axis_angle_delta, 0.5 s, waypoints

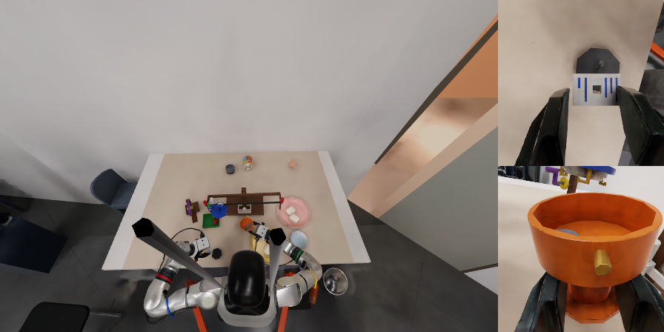R 304 18 114, 43 90 -8, 88 -40 26, 32. L 180 209 81, 22 -55 -81, -93 -36 0, 35. Camera -71 -6 1077, 63 2 -78, 3 -100 0

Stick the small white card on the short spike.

right position: 0.0 0.0 0.0; rotation: -0.14 0.61 -0.78 0.1; gripper: 0.0
left position: 0.0 -1.2 -0.8; rotation: 0.12 -0.33 -0.94 0.2; gripper: 0.0
